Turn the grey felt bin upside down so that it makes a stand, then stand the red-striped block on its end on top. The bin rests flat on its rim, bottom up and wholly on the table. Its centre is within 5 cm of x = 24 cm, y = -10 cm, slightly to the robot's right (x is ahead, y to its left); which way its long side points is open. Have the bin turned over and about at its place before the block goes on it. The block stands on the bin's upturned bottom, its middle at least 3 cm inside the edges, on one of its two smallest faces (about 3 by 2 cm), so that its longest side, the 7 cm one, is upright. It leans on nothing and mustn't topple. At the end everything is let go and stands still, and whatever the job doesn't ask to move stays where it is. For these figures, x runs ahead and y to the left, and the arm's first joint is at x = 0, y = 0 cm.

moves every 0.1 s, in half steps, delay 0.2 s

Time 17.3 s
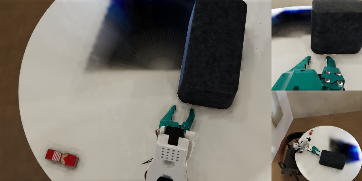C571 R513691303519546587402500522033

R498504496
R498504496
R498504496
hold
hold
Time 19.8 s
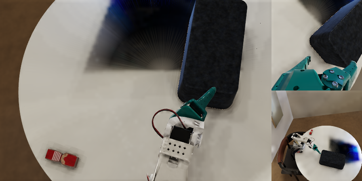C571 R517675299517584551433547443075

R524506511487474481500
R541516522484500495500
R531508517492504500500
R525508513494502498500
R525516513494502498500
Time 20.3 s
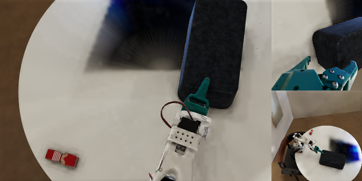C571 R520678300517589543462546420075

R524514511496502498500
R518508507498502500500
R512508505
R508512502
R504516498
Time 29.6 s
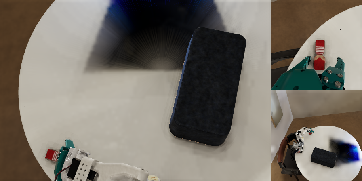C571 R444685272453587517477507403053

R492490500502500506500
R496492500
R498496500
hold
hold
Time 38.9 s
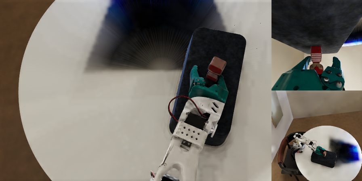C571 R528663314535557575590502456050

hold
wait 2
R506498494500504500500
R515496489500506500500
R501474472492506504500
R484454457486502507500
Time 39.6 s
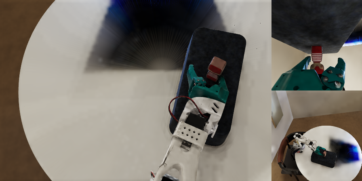C571 R529663313536556574589502455055

R480440455490502506500
R480442455488502507500
R489464475494500504500
R500486496
hold
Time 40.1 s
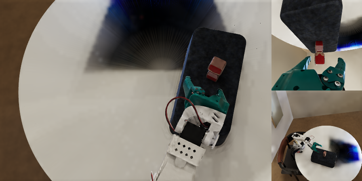C571 R525653303533569565588502453055

hold
hold
hold
hold
hold
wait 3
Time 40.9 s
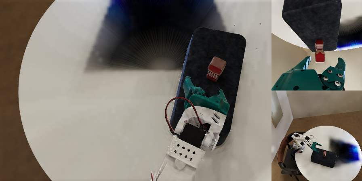C571 R525652302533568565588502453055

hold
hold
hold
hold
hold
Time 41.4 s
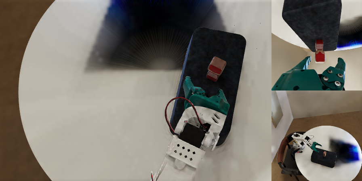C571 R525652302533568565588502453055

done
